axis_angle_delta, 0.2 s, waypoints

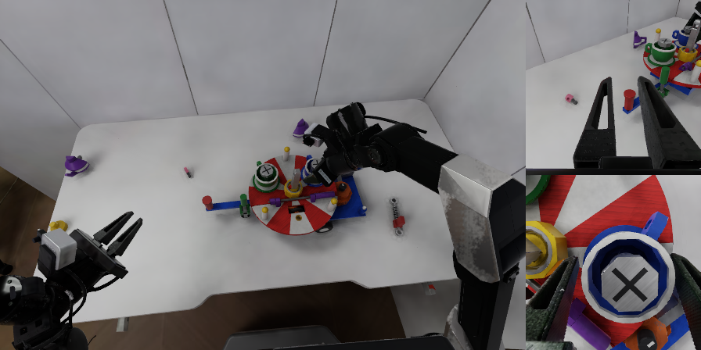R 417 -101 109, 35 37 -86, 72 -69 0, 66. L 267 286 221, 77 -64 0, -64 -77 0, 18. Camera 73 61 688, 51 -5 -86, -9 -100 0

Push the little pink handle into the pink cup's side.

right position: -0.1 -0.2 -0.1; rotation: -0.37 0.91 -0.15 0.7; gripper: 6.7
left position: 0.0 0.0 0.0; gripper: 1.8
